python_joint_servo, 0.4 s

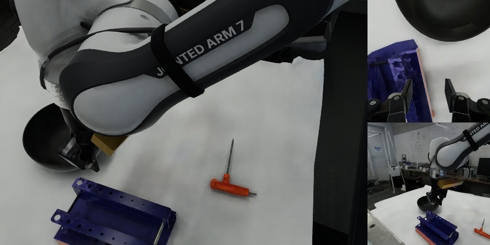R joints 21 26 -5 -99 4 126 21, 637 198 115, 1 3 -100, -13 -99 -3, 46. Camera 372 440 622, 25 -57 -78, -92 -39 0
arm.servo_j([0.372, 0.449, -0.091, -1.729, 0.068, 2.205, 0.371])
arm.gripper.move(0.046)

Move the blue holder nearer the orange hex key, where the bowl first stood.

arm.servo_j([0.409, 0.358, -0.065, -1.855, 0.028, 2.225, 0.321])
